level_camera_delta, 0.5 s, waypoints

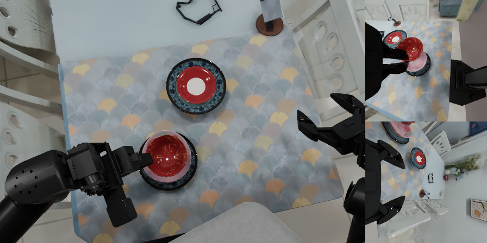R 327 851 270, -36 57 74, 90 0 44, 92. L -90 926 127, 38 91 15, -85 40 -34, 5. Camera 1091, 0 97 25, 100 0 0

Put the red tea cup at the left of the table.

R455520475506472480491 L442494553499484503495
